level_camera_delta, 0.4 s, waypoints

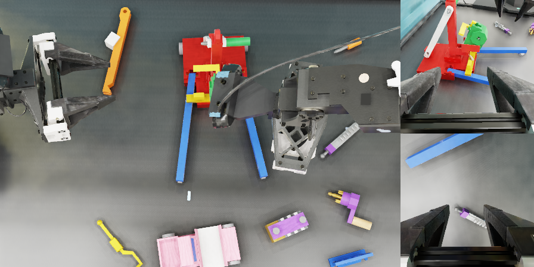R 137 685 201, 10 99 8, 19 -10 98, 38. L -148 625 258, 96 17 20, 21 -2 -98, 50. Camera 780, -1 96 27, 100 1 0

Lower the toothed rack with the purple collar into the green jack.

R539524487498446487499 L500500500500500500501
